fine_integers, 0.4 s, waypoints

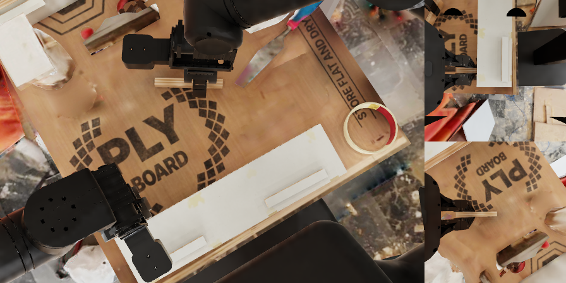R 429 -108 17, 2 3 -100, 85 -53 0, 15. L 276 124 32, 6 0 -100, 3 100 0, 15. Camera 169 19 1006, 15 -9 -99, -51 -86 0
42902,-10847,1712,-27347,-15068,-537,1491,27600,12442,3172,430,30848,-8,1496

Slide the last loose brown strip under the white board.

42878,-10852,2617,-27379,-15080,-592,0,27584,12418,3201,423,30857,-29,0
